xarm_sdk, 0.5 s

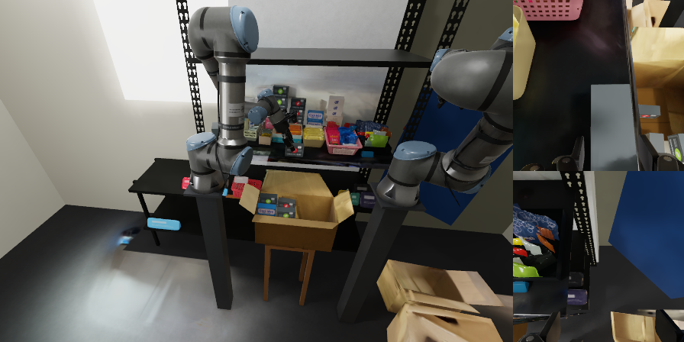R 257 -622 295, 45 2 -89, -1 -100 -2, 88. L 304 18 49, -2 -50 -87, -100 4 0, 53. Camera -798 95 629, 83 9 -56, 10 -99 0
right.set_servo_cartesian([256.7, -622.1, 295.4, -178.4, -26.9, -1.1])
right.set_gripper_position(850)
left.set_servo_cartesian([303.9, 17.8, 48.9, 179.9, -30.0, -92.1])
left.set_gripper_position(518)

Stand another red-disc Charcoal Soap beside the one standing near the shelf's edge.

left.set_servo_cartesian([302.7, 39.6, 83.8, 179.8, -30.0, -91.8])
left.set_gripper_position(583)
